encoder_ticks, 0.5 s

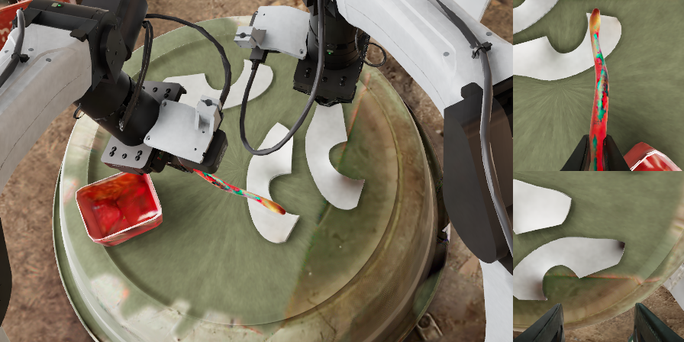R joints 22 120 99 -68 0 -47, 378 -97 291, 2 0 -100, 94 -35 2, 45. L joints -17 109 78 -63 27 98, 294 78 289, -19 -43 -88, -91 42 0, 10. Camera 1 -9 1043, 34 1 -94, -7 -100 -4
2301,3417,3178,1274,2053,1509,45,1854,3287,2934,1335,2361,3168,10

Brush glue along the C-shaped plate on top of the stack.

2245,3459,3240,1260,2055,1131,46,1846,3356,2960,1347,2385,3234,7
